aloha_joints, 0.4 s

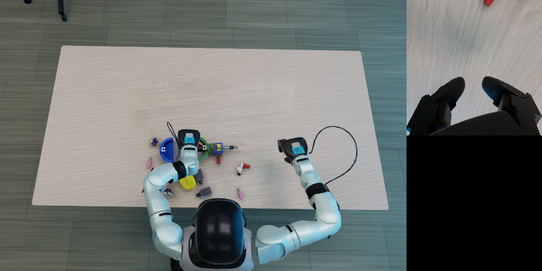R joints -59 -85 72 8 -3 1 -9, 321 -264 147, 0 2 -100, 89 45 1, 24, tips -11 66 126, -10 97 124, -47 42 56. L joints -81 35 -92 13 -18 60 17, 365 101 81, -1 1 -100, 98 -19 -1, 13, tips 10 70 124, 10 90 128, 46 40 54. Camera 59 57 1200, 30 0 -95, 3 -100 1
[-1.417, 0.611, -1.597, 0.231, -0.311, 1.043, 0.299, 0.14, 0.010, 0.070, 0.124, 0.010, 0.090, 0.128, 0.046, 0.040, 0.054, -1.023, -1.477, 1.254, 0.131, -0.050, 0.025, -0.155, 0.25, -0.011, 0.066, 0.126, -0.010, 0.097, 0.124, -0.047, 0.042, 0.056]

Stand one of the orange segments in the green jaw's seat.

[-1.409, 0.600, -1.595, 0.257, -0.308, 1.034, 0.320, 0.00, 0.009, 0.070, 0.124, 0.010, 0.090, 0.127, 0.046, 0.040, 0.054, -1.023, -1.477, 1.254, 0.131, -0.050, 0.025, -0.155, 0.31, -0.011, 0.066, 0.126, -0.010, 0.097, 0.124, -0.047, 0.042, 0.056]
